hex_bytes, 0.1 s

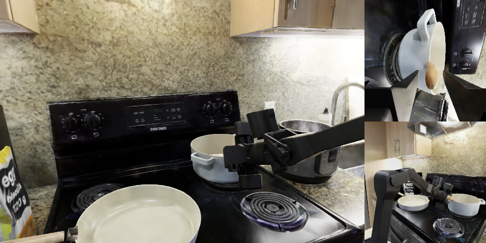R 163 289 665, -23 41 88, -2 -91 42, 41. Camera 417, -1 26 97, 100 2 0

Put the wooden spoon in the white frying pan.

7FE802818800800800816
